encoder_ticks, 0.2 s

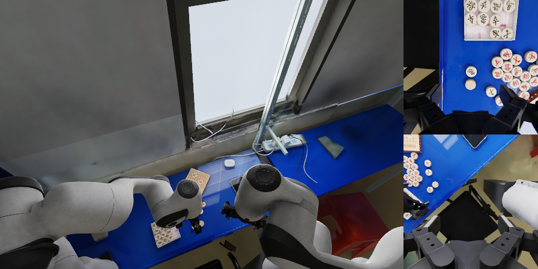R joints -5 -66 -5 -161 -4 95 39, 123 -192 343, 0 1 -100, -38 -93 -1, 85. L joints 10 0 -18 -148 -1 148 140, 198 -14 125, -1 0 -100, 93 38 0, 85. Camera -78 -62 1077, 62 0 -78, -3 -100 -2
1993,1294,1995,221,2001,3129,2493,85,2160,2044,1842,360,2039,3728,3642,85

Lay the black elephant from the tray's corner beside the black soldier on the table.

done
